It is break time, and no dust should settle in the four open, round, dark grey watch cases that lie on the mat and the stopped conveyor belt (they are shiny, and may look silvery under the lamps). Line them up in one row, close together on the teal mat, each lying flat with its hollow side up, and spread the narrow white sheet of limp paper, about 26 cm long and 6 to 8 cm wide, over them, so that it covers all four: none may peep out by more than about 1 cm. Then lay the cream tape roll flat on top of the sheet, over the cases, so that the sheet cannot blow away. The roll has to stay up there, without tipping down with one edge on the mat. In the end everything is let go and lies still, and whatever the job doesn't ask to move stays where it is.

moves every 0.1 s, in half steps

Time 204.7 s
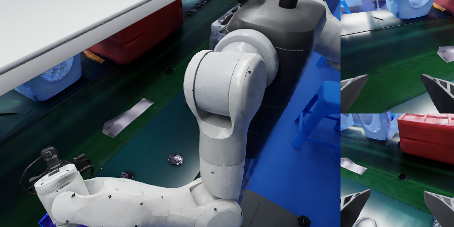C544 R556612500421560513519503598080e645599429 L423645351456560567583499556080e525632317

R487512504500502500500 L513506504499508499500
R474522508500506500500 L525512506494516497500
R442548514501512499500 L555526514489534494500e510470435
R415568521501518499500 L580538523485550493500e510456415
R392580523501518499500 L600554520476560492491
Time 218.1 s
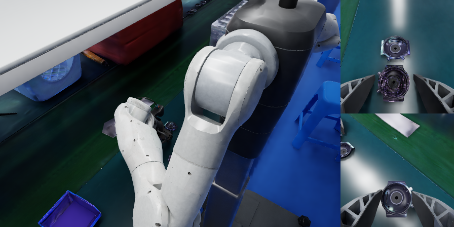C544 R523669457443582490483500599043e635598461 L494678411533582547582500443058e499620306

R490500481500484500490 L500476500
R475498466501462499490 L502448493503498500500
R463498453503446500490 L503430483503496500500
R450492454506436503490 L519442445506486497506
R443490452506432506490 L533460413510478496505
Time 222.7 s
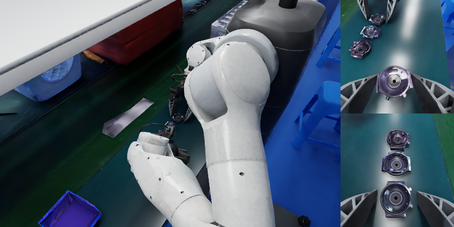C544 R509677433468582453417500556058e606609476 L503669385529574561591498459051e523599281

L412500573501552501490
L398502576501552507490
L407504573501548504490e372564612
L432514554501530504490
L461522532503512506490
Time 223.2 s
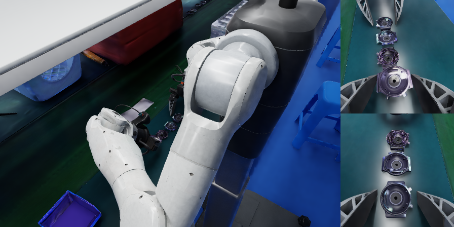C544 R509677433468582453417500556058e606609476 L486672399547574548572500430051e495613299

L493530507
L497532503e489498505
L500524503e487494501
L499516499
L499506501500500500516
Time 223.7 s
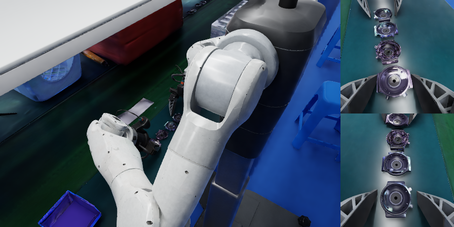C544 R509677433468582453417500556058e606609476 L486677399547574547571500429052e493613301

L499504501500498500516
L500502503500500500512
hold
hold
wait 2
R500488500 L499488501
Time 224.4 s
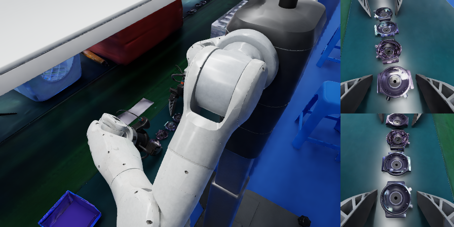C544 R509677433468582453417500556058e605609477 L486678399547574547571500429065e493613301

R500476500 L500474500
R491448508 L489446503
R484428515 L479428504499498501500
R452438543501500504493 L436438514497492506490
R427456565501500504493 L405458519496490507490e450482526
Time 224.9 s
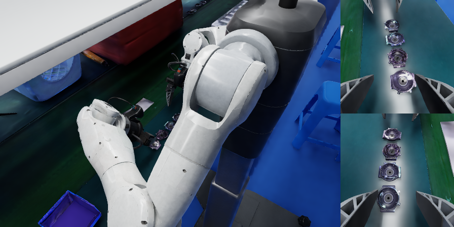C544 R506667436469582452417501555056e603607479 L481666400546576547572499431062e490611301

R395476590501500504482 L369480528494486508473e438486548
R378484598501498504486 L351494530491486511479
R374488599501500504482 L366496528491486508479
R375484595501500504489 L389492526494488506490
R404486570500500503492 L433496517496494504494e464478529
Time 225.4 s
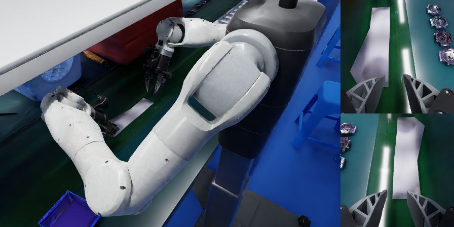C544 R481665460470583452416501555029e579609481 L450664406536581546580499439028e477609315

R427486548 L467496509e474474508
R461492520 L487500498
R483494505 L494500500
R496496499
hold
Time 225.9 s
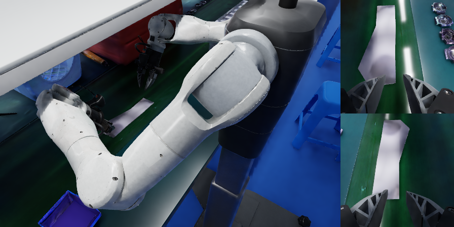C544 R472663466469582452417500555027e569608481 L446664407535582545580500440027e473606317

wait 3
R499508496 L503506506
R495514491 L505514511500498500500
R489532486 L510532519
R486546480 L512546524e498506516
R492554483 L512552516e498504513
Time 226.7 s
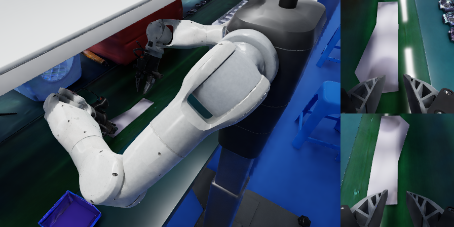C544 R470670464468582453416499555027e567610479 L447671412534582546581500441027e473608320

R496554487 L506550506
R500540494e499504496 L501536501
R503526494e500500500 L503526500
R500510503501502501473 L501512499500498500474
R500502506501502501473 L503506497500498500474
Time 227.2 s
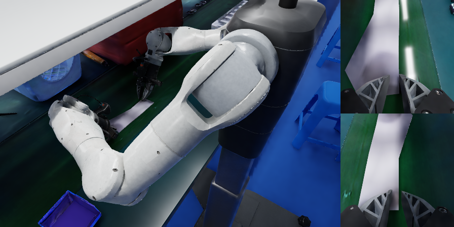C544 R469677462468582453417499555012e566611477 L447677412534582546581500441012e474609321

R504502501500500500486 L503502497500500500486
R503502500499500499491 L501500499500500500492
R503502500499502499491 L500500500500500500492
R501500501500502500491 L500500500500500500492
R501488501 L500488500
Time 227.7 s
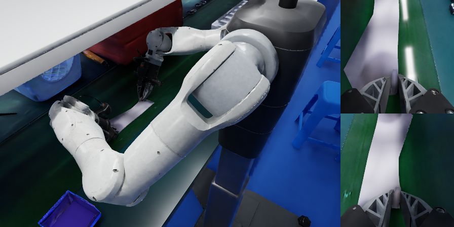C544 R469677462468582453417500555010e566611478 L448677412534582546581500441009e474609321

R501476501 L500476500
R501452501 L500450500
R499432504 L499430501
R497440506 L496438501e483470486
R497456506 L497458503e485472490
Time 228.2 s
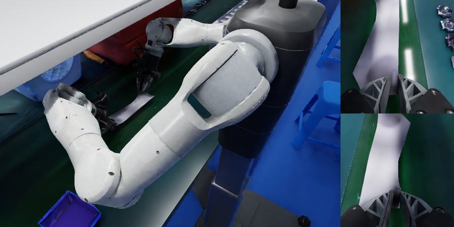C544 R470666462468582452417500556010e568608480 L448665412534582547581500442009e472605318

R499478501 L497482500
R499490504 L499494501
hold
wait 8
R513500493 L511500492
R524500488 L526500484
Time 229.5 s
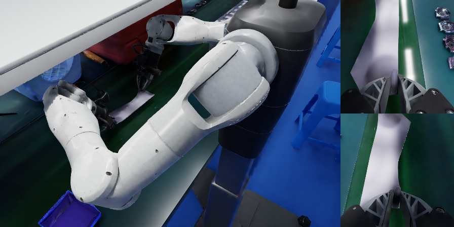C544 R470663462468582453417499556010e568608481 L448663412533582546581500441009e471603317

R557506470500496500491 L562502466500498500492
R584508458 L589502454
R607510447500496497491 L613504441499498499492
R617512443500494497491 L623504437500496497492
R619512442499494496491 L623504435
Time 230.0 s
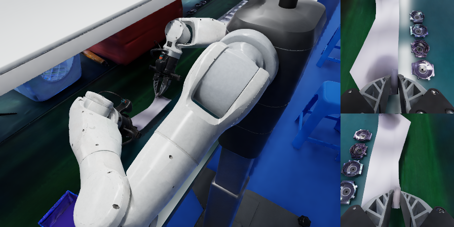C544 R491662450468582452415498552010e589607482 L471663399531582549584501445009e480595297

R614514443499496496491 L620504437497500497492
R587518458 L591508454
R567522469 L567514466497500497492
R536532485 L533526482
R519542493 L516538490
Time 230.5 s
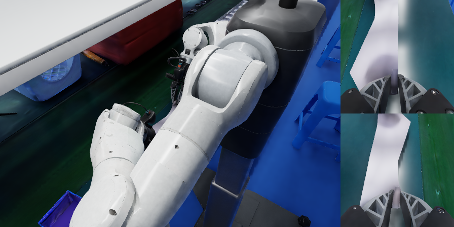C544 R507666442470582451414499551010e603603482 L488667391531582548584500445009e484586288

R507546499 L503544497e516536502
R503546497 L500546497e517538503
R501536499 L500534497
R501524499 L500522497
R501514499500498500515 L500512497500500500516
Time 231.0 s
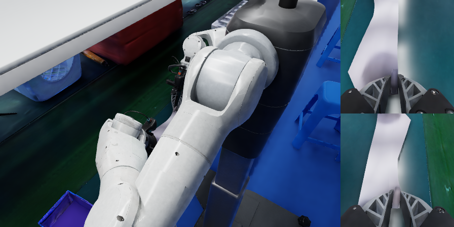C544 R507673442470582451414499551010e603605480 L488674391531582548584500446009e487591289

R501510499500498500515 L500508497500500500516
R500506497499500499512e499510493 L500506497500500500513
R500502494
R500502492
R502504493
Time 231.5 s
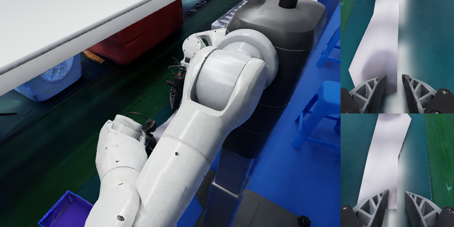C544 R507674443471582451414500551023e603606480 L488675390531582548584500446024e487592289

R500502497
hold
hold
hold
hold
hold
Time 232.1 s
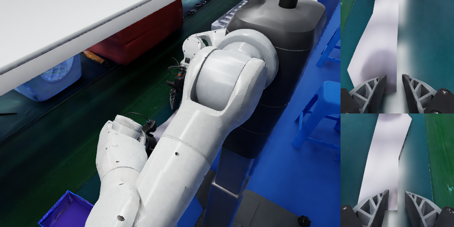C544 R507675442471582451414500551023e603606480 L488675390531582548584500446024e487591289

R500488500 L500484500
R500478500 L500468500
R508454506503496500500 L490436496
R515434516503494500500 L483414491
R543442545504484501500 L451428472500502503527
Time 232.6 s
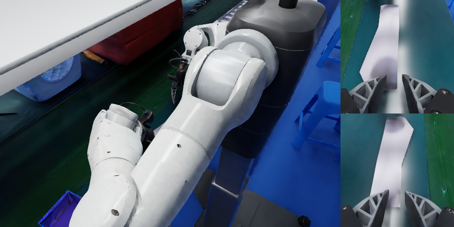C544 R510665443473582449412500547023e605601482 L486662389532581548584499446029e485582287

R571464568506474500500 L426450455500506503527
R603488593507468496500 L422478450497504503525
R618500606509462495500 L434494460499502501512
R618506606509464495506 L466500480500500500506
R608504596507468496506 L485498493
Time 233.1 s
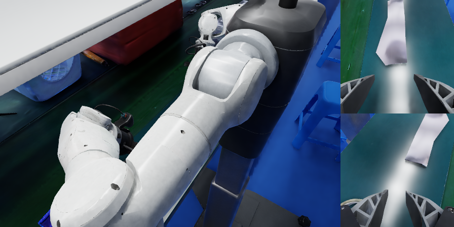C544 R534662464490583446401498515027e614584486 L473658380533582547582499443060e483571285

R578502569507480496500 L497496500
R550502546504490496500
R524500519501494499500
R508500509
hold
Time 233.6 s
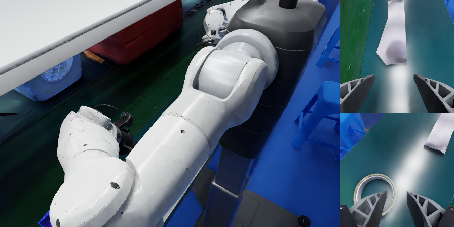C544 R543662471496585447400499507029e616577486 L472658380533582547582500443060e483571285

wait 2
R501506496
R502514493
R503532486
R502546479
R502552482
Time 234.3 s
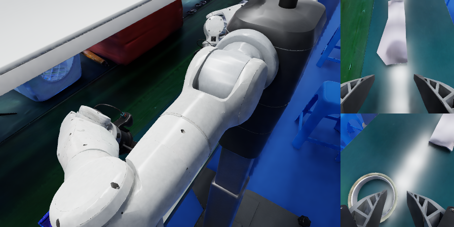C544 R543668470496585448400499507029e616580486 L472658380533582547582500443060e483571285

R500552489
R499538493499502499493
R497524494499502499493
R497512497499500501473
R499504499499500501477
